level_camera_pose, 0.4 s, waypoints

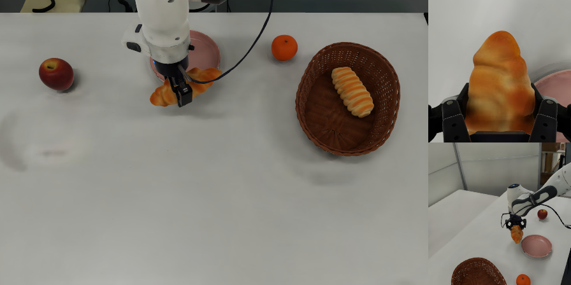R -77 675 444, 0 100 1, -49 -1 87, 66. Camera 751, 2 91 42, 100 -3 0
R481669361500600501451499587066

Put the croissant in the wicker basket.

R495658359500600500437500577026
